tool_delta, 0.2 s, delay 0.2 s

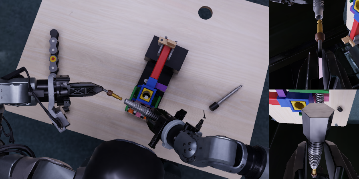R 39 779 72, -45 76 46, -51 21 -84, 20. L -81 735 127, 97 23 8, -25 90 37, 5. Camera 1082, 0 99 17, 100 0 0

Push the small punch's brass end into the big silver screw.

R500500500500500500480 L505500510501501497495
